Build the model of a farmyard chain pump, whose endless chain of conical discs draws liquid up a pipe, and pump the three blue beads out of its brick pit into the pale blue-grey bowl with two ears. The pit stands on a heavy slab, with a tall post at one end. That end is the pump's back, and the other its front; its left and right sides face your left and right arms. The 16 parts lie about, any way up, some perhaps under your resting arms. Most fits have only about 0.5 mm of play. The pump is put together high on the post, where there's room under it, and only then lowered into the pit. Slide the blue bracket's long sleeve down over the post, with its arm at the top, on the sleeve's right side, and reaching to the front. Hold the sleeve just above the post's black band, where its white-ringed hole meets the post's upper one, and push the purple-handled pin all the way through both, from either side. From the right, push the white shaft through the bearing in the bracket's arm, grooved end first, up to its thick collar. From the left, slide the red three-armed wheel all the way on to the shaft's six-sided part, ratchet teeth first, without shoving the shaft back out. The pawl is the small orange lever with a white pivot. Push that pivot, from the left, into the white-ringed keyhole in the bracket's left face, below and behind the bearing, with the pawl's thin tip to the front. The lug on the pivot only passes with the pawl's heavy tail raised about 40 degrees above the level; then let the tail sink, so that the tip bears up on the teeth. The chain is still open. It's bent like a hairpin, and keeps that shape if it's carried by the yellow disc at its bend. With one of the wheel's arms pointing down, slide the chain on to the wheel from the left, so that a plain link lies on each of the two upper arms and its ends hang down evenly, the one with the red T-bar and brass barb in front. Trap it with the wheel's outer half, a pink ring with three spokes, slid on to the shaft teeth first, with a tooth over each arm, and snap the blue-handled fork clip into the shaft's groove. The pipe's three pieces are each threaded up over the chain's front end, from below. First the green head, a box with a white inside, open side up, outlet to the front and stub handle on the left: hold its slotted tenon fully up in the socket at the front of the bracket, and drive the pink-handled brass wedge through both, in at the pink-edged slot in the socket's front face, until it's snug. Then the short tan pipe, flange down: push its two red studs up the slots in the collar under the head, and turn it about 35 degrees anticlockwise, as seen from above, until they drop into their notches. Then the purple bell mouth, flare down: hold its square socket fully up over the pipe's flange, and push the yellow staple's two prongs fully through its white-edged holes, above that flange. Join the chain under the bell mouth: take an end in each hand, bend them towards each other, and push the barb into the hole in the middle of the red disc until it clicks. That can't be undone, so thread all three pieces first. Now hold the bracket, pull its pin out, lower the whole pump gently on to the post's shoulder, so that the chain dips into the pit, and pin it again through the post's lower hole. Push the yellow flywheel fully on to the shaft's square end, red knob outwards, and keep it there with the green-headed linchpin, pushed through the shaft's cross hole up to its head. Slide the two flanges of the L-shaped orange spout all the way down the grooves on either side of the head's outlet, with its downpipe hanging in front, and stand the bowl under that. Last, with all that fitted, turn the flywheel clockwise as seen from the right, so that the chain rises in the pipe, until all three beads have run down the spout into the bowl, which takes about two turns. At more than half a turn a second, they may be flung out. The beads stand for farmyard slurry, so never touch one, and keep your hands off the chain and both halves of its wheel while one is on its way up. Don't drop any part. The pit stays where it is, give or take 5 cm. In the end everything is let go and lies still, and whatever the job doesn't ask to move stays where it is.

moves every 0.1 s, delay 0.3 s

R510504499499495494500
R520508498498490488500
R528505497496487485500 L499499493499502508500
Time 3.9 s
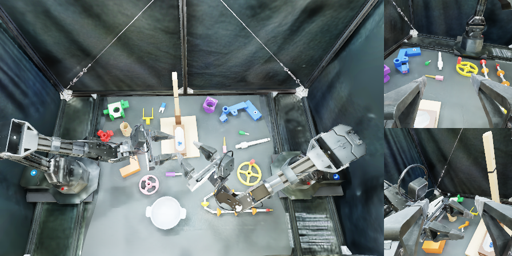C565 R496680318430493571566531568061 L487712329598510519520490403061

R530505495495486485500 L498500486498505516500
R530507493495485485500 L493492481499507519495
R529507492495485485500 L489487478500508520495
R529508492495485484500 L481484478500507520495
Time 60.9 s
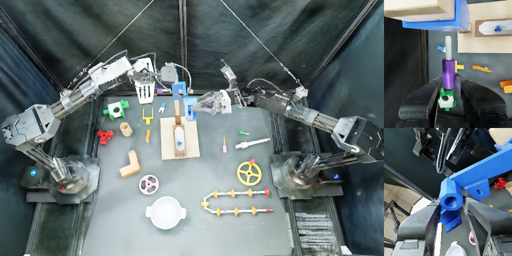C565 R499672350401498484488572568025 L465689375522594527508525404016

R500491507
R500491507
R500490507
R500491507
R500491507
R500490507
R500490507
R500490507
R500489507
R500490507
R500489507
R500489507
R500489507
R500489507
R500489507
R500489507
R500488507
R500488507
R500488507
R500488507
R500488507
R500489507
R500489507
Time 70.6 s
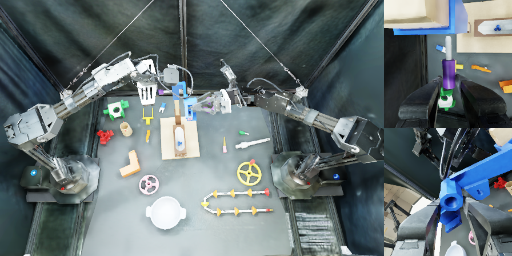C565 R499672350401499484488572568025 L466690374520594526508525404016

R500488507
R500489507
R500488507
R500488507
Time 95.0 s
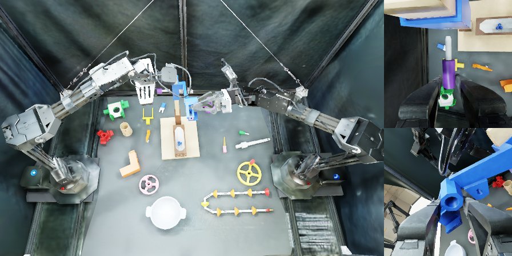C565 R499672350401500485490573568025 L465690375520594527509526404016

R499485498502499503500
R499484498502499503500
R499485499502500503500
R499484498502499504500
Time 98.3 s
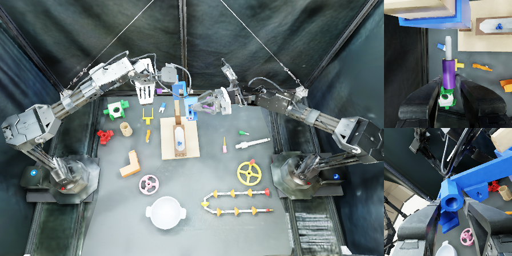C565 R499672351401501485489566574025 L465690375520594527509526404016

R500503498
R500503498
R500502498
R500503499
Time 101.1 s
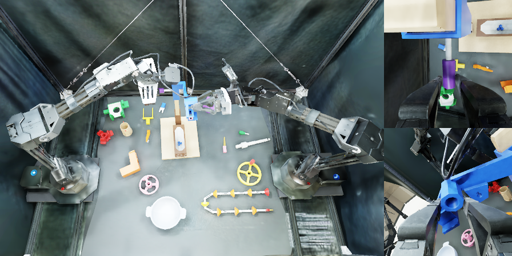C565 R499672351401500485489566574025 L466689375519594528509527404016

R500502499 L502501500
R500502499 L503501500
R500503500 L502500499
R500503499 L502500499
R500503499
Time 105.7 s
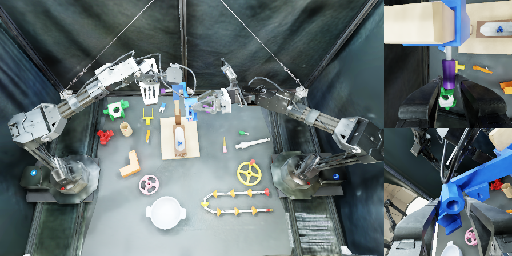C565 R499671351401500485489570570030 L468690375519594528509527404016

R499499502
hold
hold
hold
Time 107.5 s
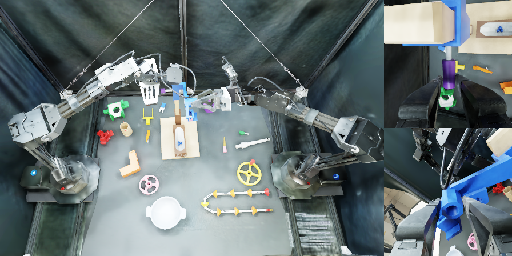C565 R499670352401497487488572569027 L468690375519594528509527404016

R500499500500500500494
R500500500500500500494
R500499500500500500504
hold
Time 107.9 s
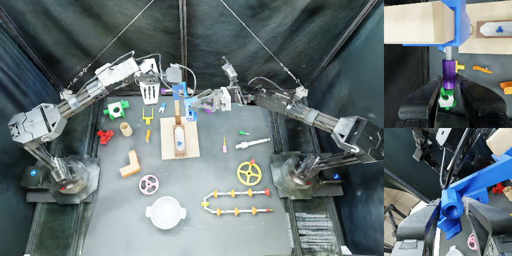C565 R499670352401497487488572569027 L468690375519594528509527404016

hold
R500498500 L500498500
R500496500 L500496501
R501494499 L501494500
R501491500 L501492500
R501491500 L501491500
R501489500 L501490500
R501489499 L501490501
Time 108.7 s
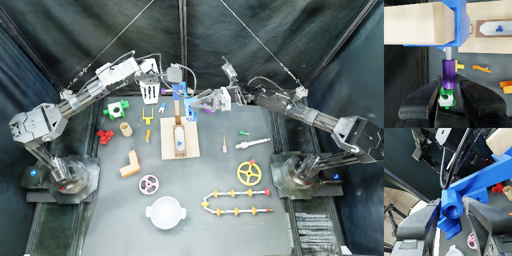C565 R498670352401497487489572569027 L468689375518595527509526404016

R501488499 L501490500
R501488499 L501490501
R501488499 L501489501
R501491499 L501492501
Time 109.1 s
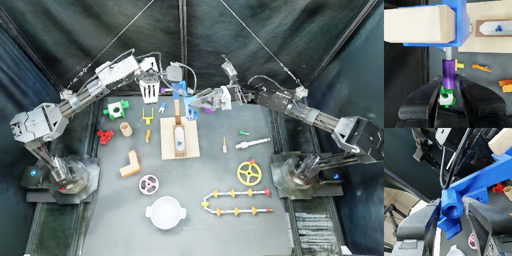C565 R498669352401498486489572569027 L468688375517595527509526404016

R501492500 L502494500
R501493499 L501495500
R501493500 L501496500
R501494499 L501495501
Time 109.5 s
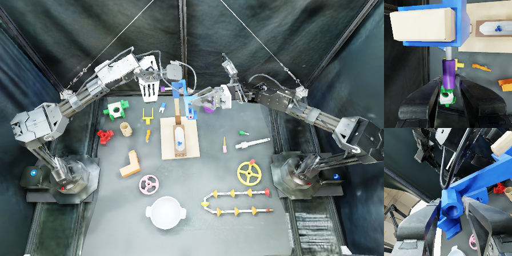C565 R498667352401498486489572569027 L468686375517595527509526404016

R501494500 L501495501
R501494500 L501496501
R501496500 L501497501
R500498499
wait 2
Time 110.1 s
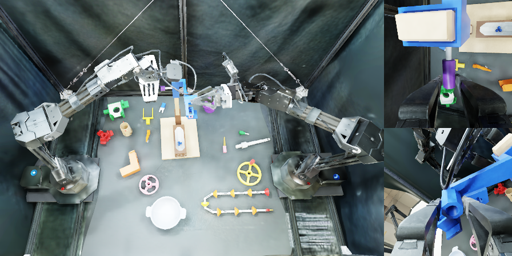C565 R498666352401497486489572569027 L468685375518594528509526404016

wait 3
L501501500
L502500500501500499490
L505501501
L506501501502500499490
L508501501
L508501501
L506501501
L506500502
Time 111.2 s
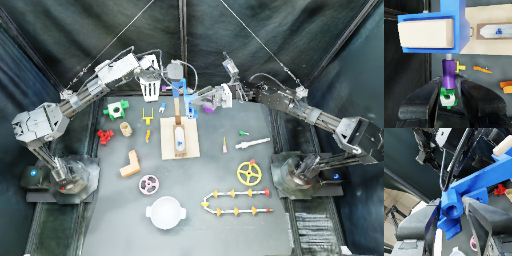C565 R499665352401497487488572569027 L469685375519594528509527404016

L506501501
L505501501
L504501500
L505500501
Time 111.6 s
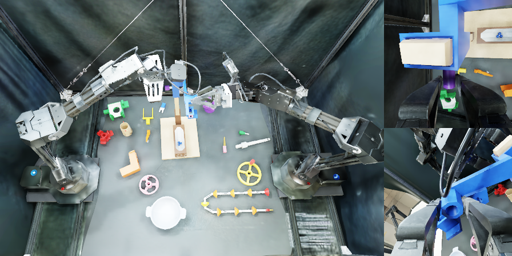C565 R499665352401497487488572569027 L472685375520594529508528404016

L500500500
L500500500500500500490
L500500499
L499500498
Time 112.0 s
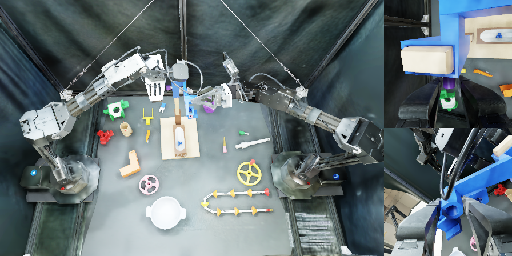C565 R499665352401497487488572569027 L473685376519594528508527404016

hold
L501501499
L503501500501499500490
L504501500
L505501500
L507501500
L507501500
L500500500500500500490
L500500500
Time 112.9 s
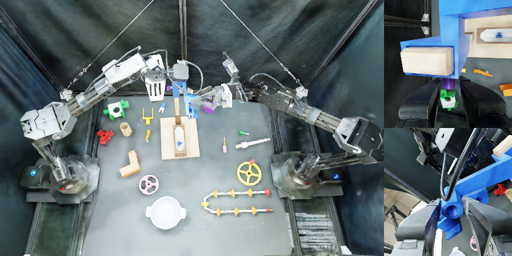C565 R499665352401497487488572569027 L473685376518594529508528404016

hold
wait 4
L500501500501500500490
L501500500
L501500499
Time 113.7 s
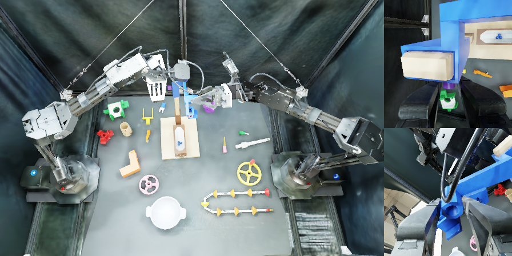C565 R499665352401497487489572569027 L474685376518594529508527404016

L500501500
L502501500
hold
L502501500
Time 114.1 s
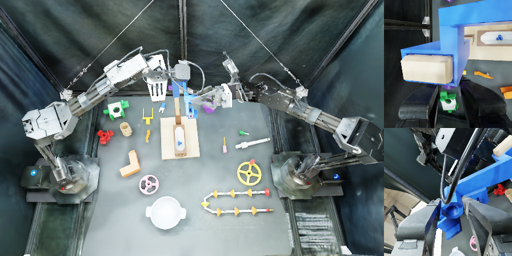C565 R499665352401497487489572569027 L475685376519594529508528404016

hold
hold
hold
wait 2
L502501500
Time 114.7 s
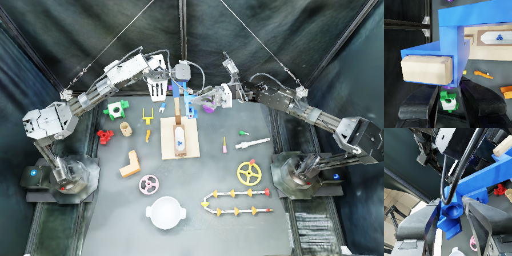C565 R499665352401497487488572569027 L475685376519594529508528404016

hold
L502502500
hold
hold
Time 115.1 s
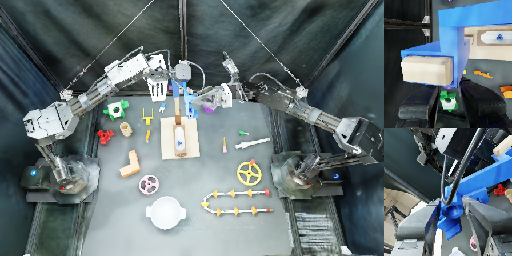C565 R499665352401497487489572569027 L475685376518594529508528404016

R500500500500500500514 L500501500500500500514
R500500501500500500509 L500501500500500500510
R500501501500500500505 L500501500500500500507
R499502501 L498501499
R507502501 L497493496
R515501502 L495487494
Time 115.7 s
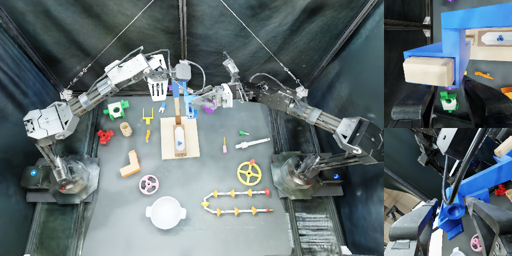C565 R499665352401496487488572569036 L475685376519594530508529405026

R514503502 L496489494
R513506502 L496490494
R513508500 L495489495
R513507500 L495488495
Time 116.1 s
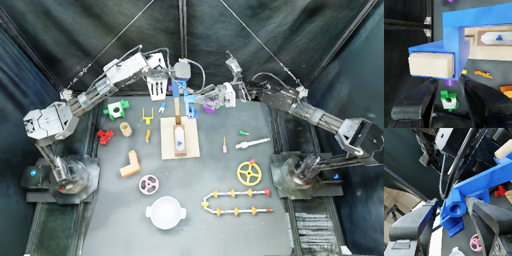C565 R501664353401495487487570570036 L475683375519593530509529405026

R512507501 L496491495
R509507501 L496493495
R509508501 L496494496
R509509501498500498500 L497494496
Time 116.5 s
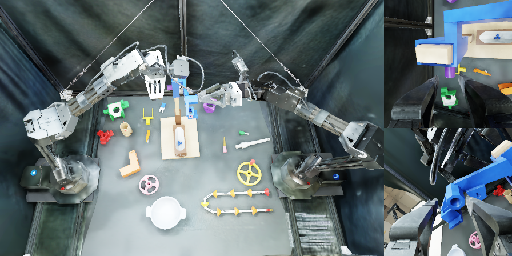C565 R506663353401495486487570570036 L474678374519593530509529405026

R509508501 L496495497
R505508501 L497498497
R502508501498500498500 L498501498
R501508500 L498502498
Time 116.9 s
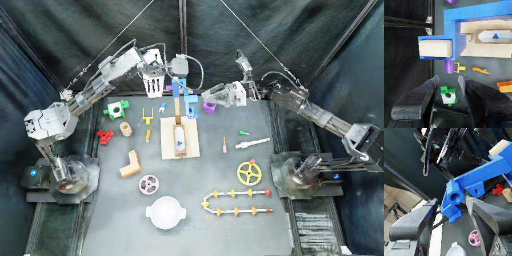C565 R508663353401495486487570570036 L473676373519593530509529405026

R500508501497500498500 L498502498
R500508501 L499501499
R500508501
R500507501
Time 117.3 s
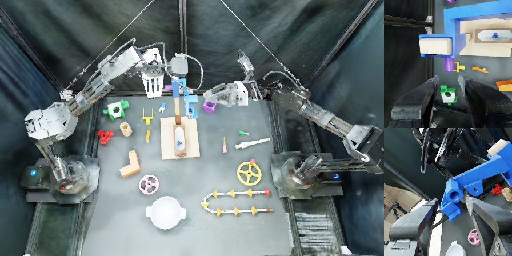C565 R510663353401495486487570570036 L473675373519593530509529405026

R500505500
R500504501
R499503501
hold
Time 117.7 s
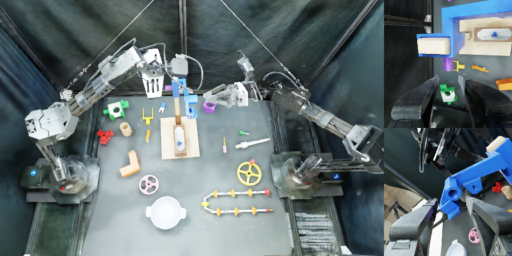C565 R510664353401496486488571569036 L473675372518594530509528405026

hold
hold
hold
hold
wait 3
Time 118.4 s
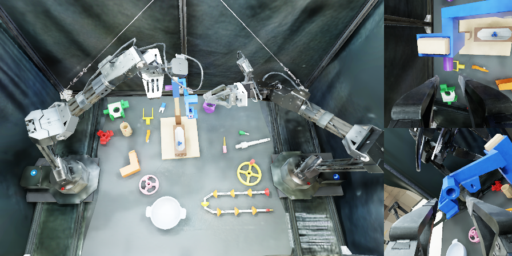C565 R510665353401497486488572569036 L473675372518594530509528405026

R506510499504497494500
R513522498507494488500
R517528497509492484500 L492498494498501493500
R518529497510491483500 L484495488497502485500
R518528498511491482500 L477488485496502478500
R518528498511490482500 L472486486496501476500
R518528499511491483500 L473489485495502477507
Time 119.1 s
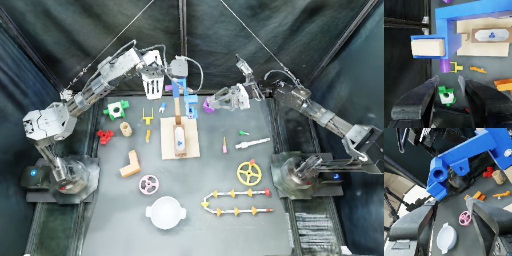C565 R514674353403512480493568573036 L472676370522594527508526404026

R518528498511491483500 L475492484495502478507
R518528499510491483500 L475492483495502478506
R518528500510491483500 L476493484495502478500
R518528500510491482500 L476493483494502477500
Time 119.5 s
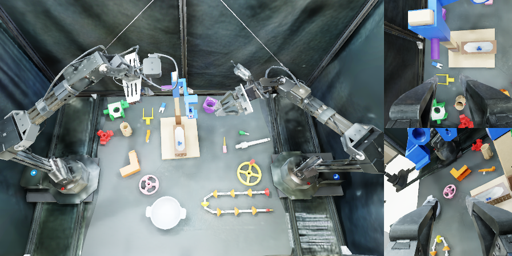C565 R520684352410533472498561579036 L465673365545586523510521403028

R518527500510491482500 L477493484494501477500
R518528499510491483500 L477494484493501477506
R517529497510490483500 L478494484493502477506
R516528497510490483500 L478495485492502478506
